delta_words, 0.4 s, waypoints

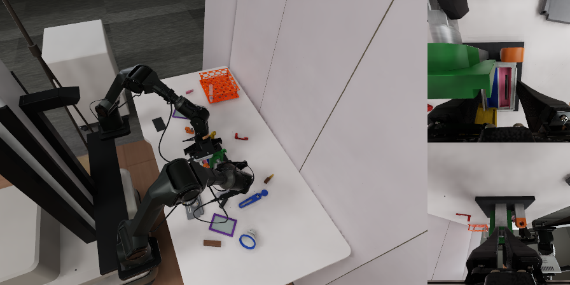R 30 867 576, -29 64 71, -93 0 -38, 11. L -39 919 650, 6 99 -12, -92 1 -38, 66. Camera 959, 0 78 63, 100 0 0

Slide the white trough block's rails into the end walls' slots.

R right 0 close 11 L right 7 up 2 away 2 tipright 1 close 1
